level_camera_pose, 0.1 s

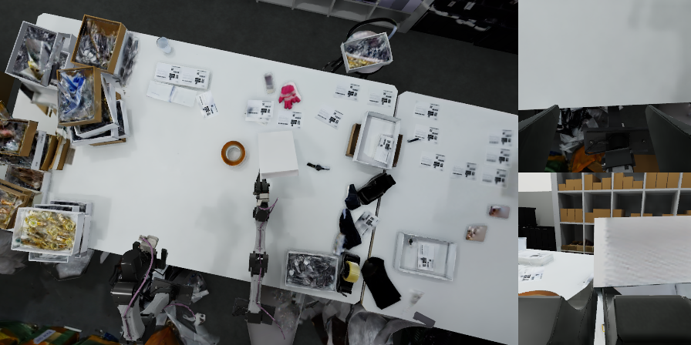R 2 1337 79, -7 -51 86, 100 -3 6, 4. L -453 1196 -281, 13 88 46, 97 -1 -25, 87. Camera 1503, 0 100 5, 100 0 0
R501834270493449586600497506004 L387799180513588546597499475087

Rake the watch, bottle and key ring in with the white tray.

R501842270493452587600498507000
